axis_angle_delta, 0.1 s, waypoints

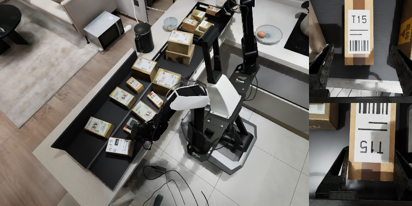R 370 -618 86, 67 4 -74, 7 -100 1, 50. L 280 495 107, 67 9 -74, 11 -99 -2, 73. Camera -2 564 929, 33 -28 -90, -79 -60 -11

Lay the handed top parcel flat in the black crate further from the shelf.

right position: 0.0 -0.1 -1.8; rotation: 0.76 0.65 -0.03 1.1; gripper: 0.6
left position: -0.3 0.2 -0.9; rotation: -0.48 0.11 0.87 0.8; gripper: 7.3
